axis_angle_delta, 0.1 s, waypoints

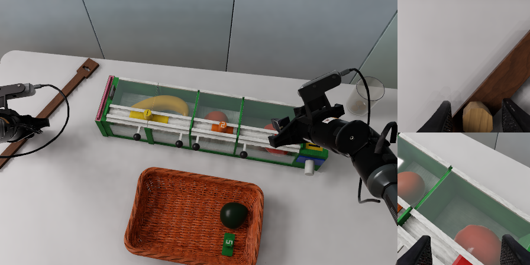R 416 -173 182, 52 41 -75, 57 -82 -5, 50. L 383 450 28, 36 11 -93, 30 -95 1, 32. Camera 20 -35 939, 41 5 -91, 12 -99 0

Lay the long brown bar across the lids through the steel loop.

right position: 1.7 -5.8 -1.0; rotation: -0.64 0.51 0.58 15.1; gripper: 5.0
left position: 0.0 0.0 0.0; rotation: -0.25 0.15 -0.96 0.3; gripper: 3.2
